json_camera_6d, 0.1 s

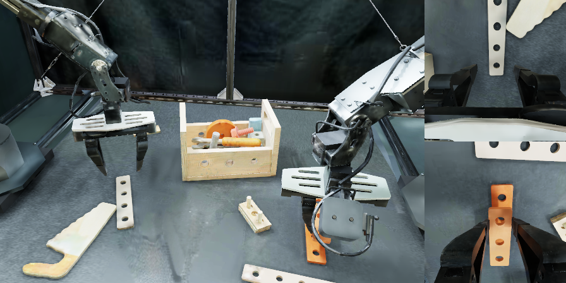R 182 144 563, 3 83 56, -98 -9 18, 26. L -185 53 693, 0 84 55, -97 14 -21, 57. Camera 480, 0 -83 -55
{"right": {"position": [0.182, 0.144, 0.563], "rotation": [-0.196, 0.556, -0.808, -0.980, -0.089, 0.176], "gripper": 0.026}, "left": {"position": [-0.185, 0.053, 0.693], "rotation": [0.253, 0.530, -0.809, -0.968, 0.135, -0.213], "gripper": 0.057}}

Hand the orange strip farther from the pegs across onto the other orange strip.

{"right": {"position": [0.176, 0.171, 0.562], "rotation": [-0.180, 0.544, -0.820, -0.984, -0.088, 0.158], "gripper": 0.015}, "left": {"position": [-0.185, 0.053, 0.693], "rotation": [0.251, 0.530, -0.810, -0.968, 0.136, -0.211], "gripper": 0.057}}
